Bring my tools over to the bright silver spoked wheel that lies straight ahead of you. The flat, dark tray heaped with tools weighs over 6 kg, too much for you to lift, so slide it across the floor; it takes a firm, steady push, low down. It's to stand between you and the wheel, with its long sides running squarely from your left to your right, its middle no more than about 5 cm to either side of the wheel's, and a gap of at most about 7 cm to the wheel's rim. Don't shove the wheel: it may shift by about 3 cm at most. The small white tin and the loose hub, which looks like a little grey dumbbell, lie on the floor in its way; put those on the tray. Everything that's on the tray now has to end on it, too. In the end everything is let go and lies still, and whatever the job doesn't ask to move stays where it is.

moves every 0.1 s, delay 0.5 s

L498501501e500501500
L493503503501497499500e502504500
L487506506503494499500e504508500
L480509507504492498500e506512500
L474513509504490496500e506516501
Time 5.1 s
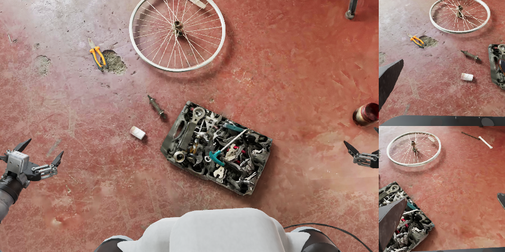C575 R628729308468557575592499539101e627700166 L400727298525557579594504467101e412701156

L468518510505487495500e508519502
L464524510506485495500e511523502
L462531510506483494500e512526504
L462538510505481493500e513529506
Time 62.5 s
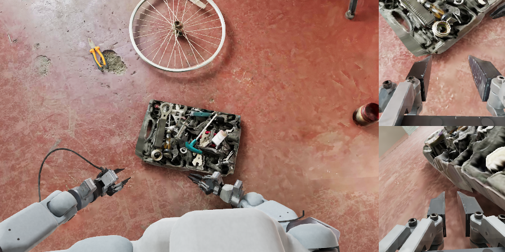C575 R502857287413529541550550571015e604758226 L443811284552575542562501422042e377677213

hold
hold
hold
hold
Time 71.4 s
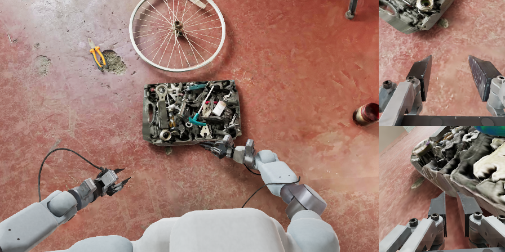C575 R515856323410530530542548577015e594759251 L443811284552575542562501422042e377677213

R500499502
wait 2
R507488501500503499500
R514476502500505499500
R520471507501508501500
R518474511501511501500
R521482510500512500500
R524486511500513501500
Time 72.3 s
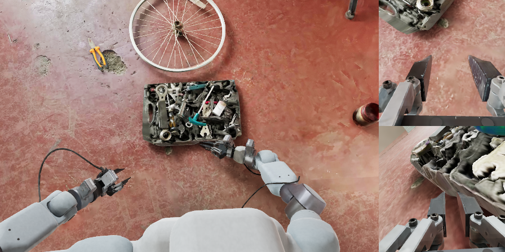C575 R515856323410531531543548576015e596759250 L443811284552575542562501422042e377677213

R525489515500514501500
R526492515500514500500
R527494516500514499500
R526495517500514499500
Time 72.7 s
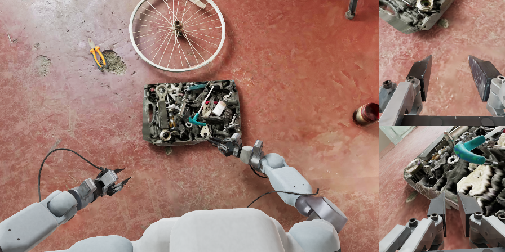C575 R525848328416532544554548569015e608756240 L443811284552575542562501422042e377677213

R525496518500514500500
R526498519500515500500
R525500519500515500500
R523501519500514500500
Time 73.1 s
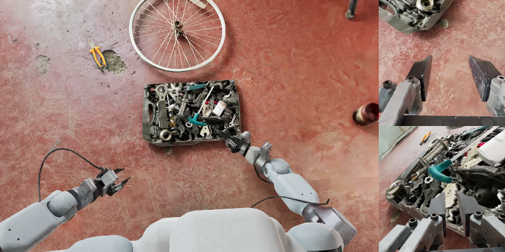C575 R536844335427532560567548556015e613754232 L443811284552575542562501422042e377677213

R523503521500514500500
R524505521499514500500
R523507521499514500500
R523507524500514499500
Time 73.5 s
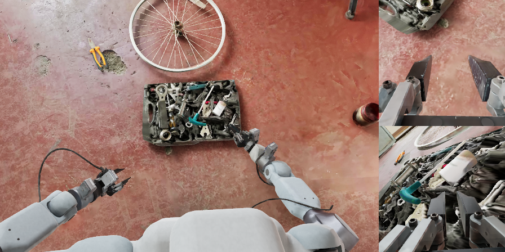C575 R547843344442532575578547540015e613754228 L443811284552575542562501422042e377677213

R521510524500514499500
R521512524500513500500
R517514523499511500500
R514515520499509499500
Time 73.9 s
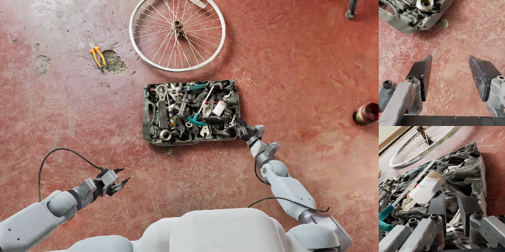C575 R557844353459533585585548522015e608756227 L443811284552575542562501422042e377677213

R509512515500506499500
R506513511499504500500
R504512509
R502510508500502499500
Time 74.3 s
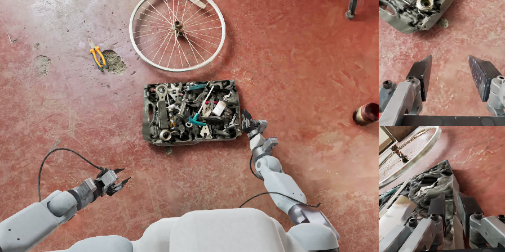C575 R564847363475532591588548508015e602760231 L443811284552575542562501422042e377677213

R502509505
R500508503
R502506503499501500500
R502504503
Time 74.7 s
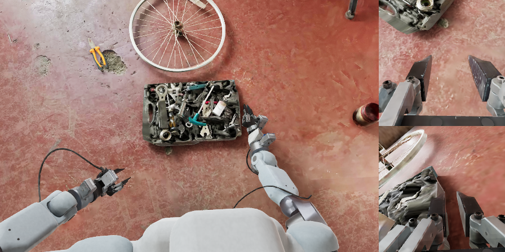C575 R568852370484533593588548499015e594762239 L443811284552575542562501422042e377677213

R501504503
R501504501
R500504501
R499504501
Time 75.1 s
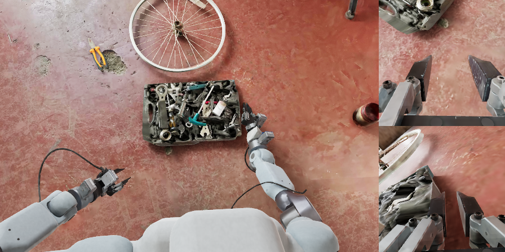C575 R568855373486533593588547497015e590762243 L443811284552575542562501422042e377677213

R499503501
hold
hold
hold
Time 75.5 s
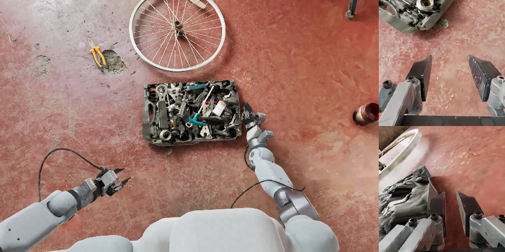C575 R568856374486533593588547496015e589762246 L443811284552575542562501422042e377677213

hold
R485498497501499501500
R470497496502497502500
R465498497501496502500
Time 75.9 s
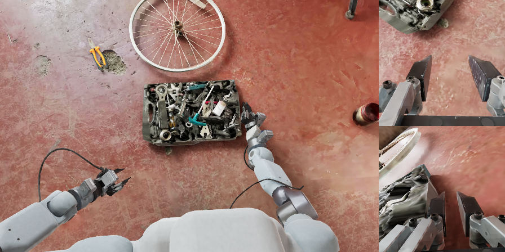C575 R568857375486533593588547496015e587762247 L443811284552575542562501422042e377677213

R461498499500493503500
R451496498501491504500
R447495497501490504500
R444494495501490504500
R438493494501488504500
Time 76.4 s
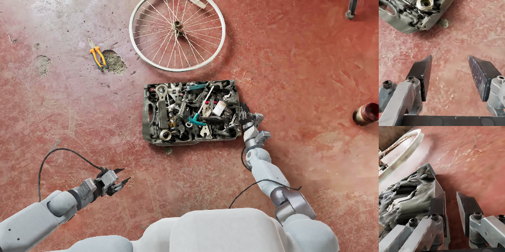C575 R565856374487532594588548496014e586762247 L443811284552575542562501422042e377677213

R440493495501489504500
R438493495501488504500
R436492495501488504500e495500503
R434492495501488505500e495500503
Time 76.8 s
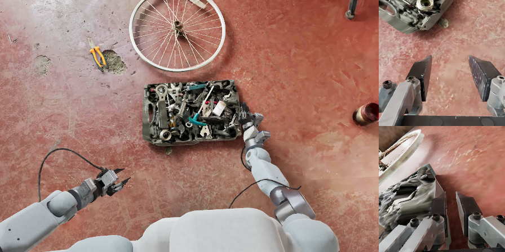C575 R565856375487531594588548496013e586762247 L443811284552575542562501422042e377677213

R431491494501487505505
R431490494502487505505
R427490493502486505500e490502500
R430490494502487505500
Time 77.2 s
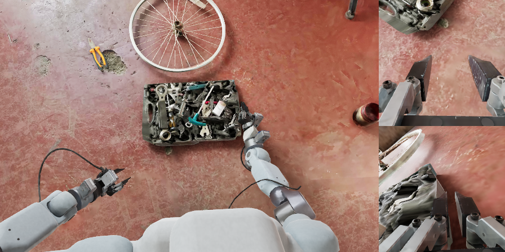C575 R564856375486532594587548496010e586762247 L443811284552575542562501422042e377677213

R431490494502487505505
R433490494501488505505
R432490495501489505505
R430489494502488505505
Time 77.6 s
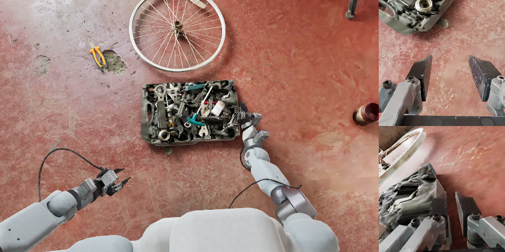C575 R563856374486532594587549497012e587762248 L443811284552575542562501422042e377677213

R430489493502488505505
R429489493502489505505
R429489493502489505505
R422488493502488505500e488502501
